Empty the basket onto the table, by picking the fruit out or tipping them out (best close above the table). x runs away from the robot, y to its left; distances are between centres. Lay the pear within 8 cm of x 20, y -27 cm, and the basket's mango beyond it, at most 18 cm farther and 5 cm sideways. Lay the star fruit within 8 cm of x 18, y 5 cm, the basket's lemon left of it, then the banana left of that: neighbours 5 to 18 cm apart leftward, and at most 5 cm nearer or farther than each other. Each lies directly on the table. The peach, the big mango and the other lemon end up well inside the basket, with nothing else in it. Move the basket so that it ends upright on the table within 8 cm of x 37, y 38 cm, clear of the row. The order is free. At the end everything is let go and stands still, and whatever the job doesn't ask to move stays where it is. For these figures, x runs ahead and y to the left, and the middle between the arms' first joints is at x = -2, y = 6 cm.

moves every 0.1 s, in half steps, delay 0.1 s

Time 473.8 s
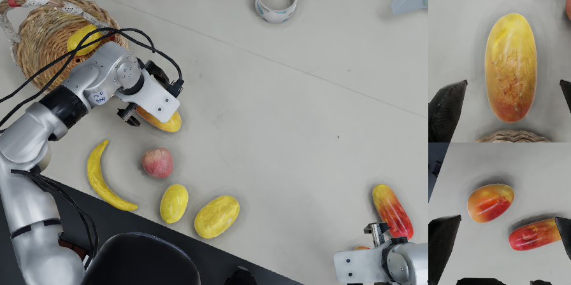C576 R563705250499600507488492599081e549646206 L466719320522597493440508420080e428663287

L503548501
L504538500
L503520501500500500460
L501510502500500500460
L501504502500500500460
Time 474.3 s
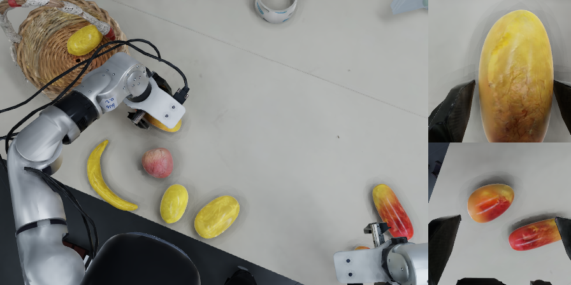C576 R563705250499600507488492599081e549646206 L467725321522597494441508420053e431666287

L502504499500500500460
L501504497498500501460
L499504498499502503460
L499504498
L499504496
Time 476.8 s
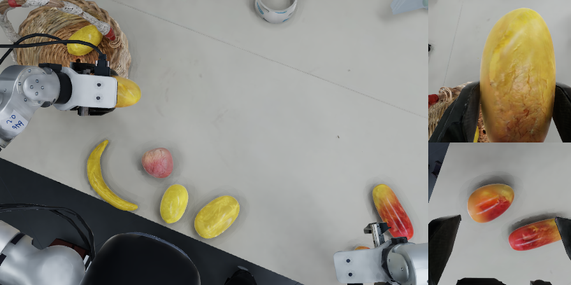C576 R563705250499600507488492599081e549646206 L449691323556576533503538408051e404651267

L420500571499444470490
L422526572493442471490
L439548566484446474490
L451558557480450475490
L464562548470450477490
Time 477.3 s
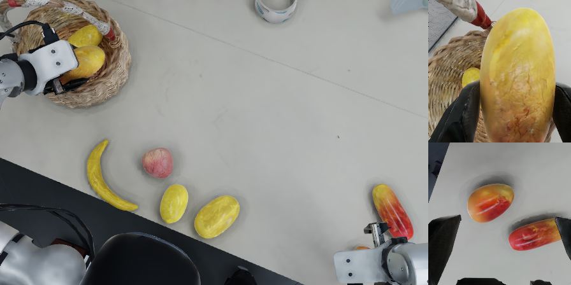C576 R563705250499600507488492599081e549646206 L435697337554568549545527415051e406654269

L468566540462448478490
L482562530452446480490e537544546
L492558524444446483490e551542551
L503544518449450489490
L499538513456454497490
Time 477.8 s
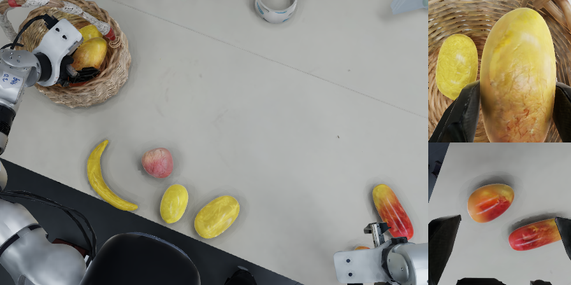C576 R563705250499600507488492599081e549646206 L436711343547578541574491433051e415662279

L493536505467466502490
L489536500476474505490
L482522498488484507490
L484510497493492505490
L489504500497496503523
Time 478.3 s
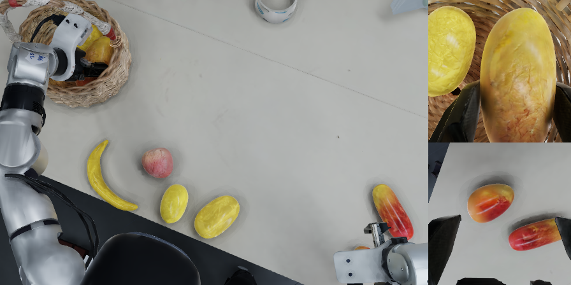C576 R563705250499600507488492599081e549646206 L437716344540584536584482448051e425665285

L493504498499498503523
L493504498500500504518
L497504497
L497504497
L497504497
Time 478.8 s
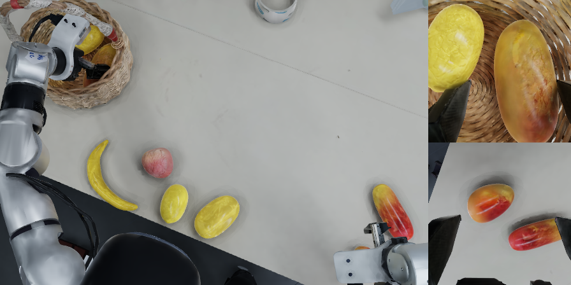C576 R563705250499600507488492599081e549646206 L436716344539585536584483449072e425665286

L495504498
L495504498
L497504499
L497504499
L497504497
L497502497
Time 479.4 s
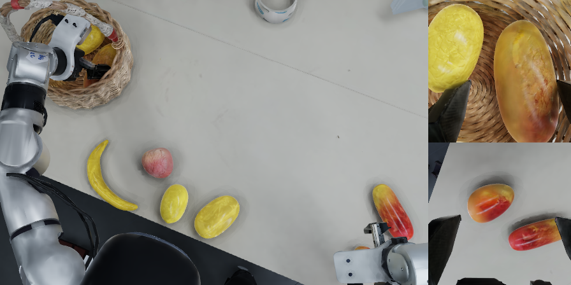C576 R563705250499600507488492599081e549646206 L436717344539585536584483449072e426665286

L495504498
L496504500
L496504500
L496504500
L496502500
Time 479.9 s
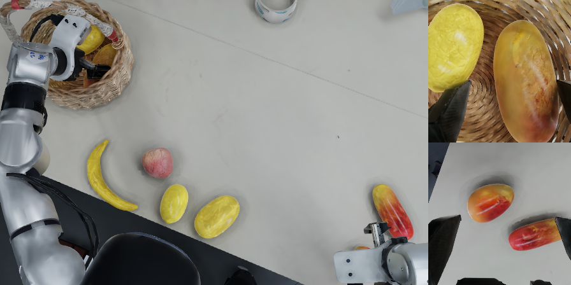C576 R563705250499600507488492599081e549646206 L436717344539585535584482449072e425664285

L496502500
L487482494505502496500
L479462491509504490500
L478446476514510482500
L487444464518516478500
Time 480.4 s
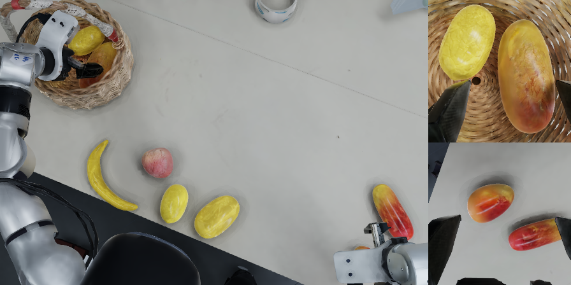C576 R563705250499600507488492599081e549646206 L431711342543582539583481448073e418661281

L499442453516520481500
L523442448513524484500
L539446438510528492500
L544448430507532497500
L565458422508542505506
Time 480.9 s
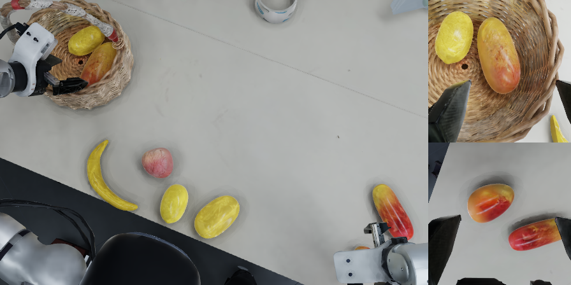C576 R563705250499600507488492599081e549646206 L432699330555575538572481433073e406654270

L579466415510550509506
L587486414509554514507
L586502416509554514500
L579530421506550517500
L572546426505546519500
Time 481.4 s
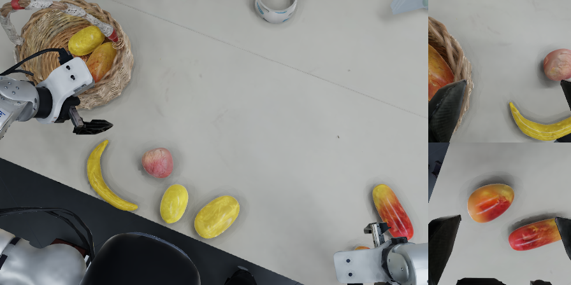C576 R563705250499600507488492599081e549646206 L449697311559578519543490410081e403650264

L563558434503542520500
L551562438501536521500
L536558454503528518500
L526556460500522517500
L509536479500512511500
